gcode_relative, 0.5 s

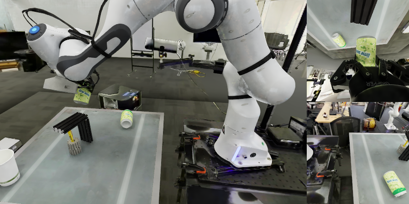R 690 -110 241, 0 -58 -81, 99 -10 6, 67. Camera 287 593 573, 9 -88 -47, -99 -11 1

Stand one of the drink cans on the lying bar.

G91 G1 X3.8 Y67.2 Z47.8 A-18.6 B2.6 C2.1 S26.3
